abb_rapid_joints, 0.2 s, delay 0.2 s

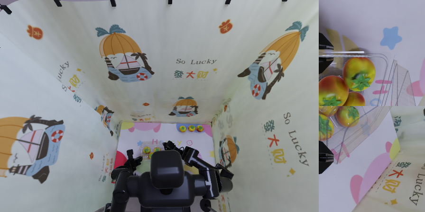R joints 5 -41 49 -123 -25 34 -6, 305 -8 138, 49 62 -61, 78 -63 0, 0. L joints 47 17 10 -124 42 53 -1, 200 218 51, 43 -36 -82, 2 -91 41, 12. Camera 55 16 1454, 44 1 -90, -3 -100 -2
T_ROB_R: MoveAbsJ [4.9,-41.1,48.8,-123.3,-25.1,34.2,-5.7], vmax, fine, tool0;
T_ROB_R: g_MoveTo 0.0;
T_ROB_L: MoveAbsJ [46.7,17.2,9.6,-124.1,42.3,53.5,-1.4], vmax, fine, tool0;
T_ROB_L: g_MoveTo 12.0;

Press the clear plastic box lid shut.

T_ROB_R: MoveAbsJ [4.9,-41.3,48.9,-123.4,-25.1,34.2,-5.7], vmax, fine, tool0;
T_ROB_L: MoveAbsJ [46.7,17.2,9.6,-124.1,42.3,53.5,-1.5], vmax, fine, tool0;
T_ROB_L: g_MoveTo 31.7;
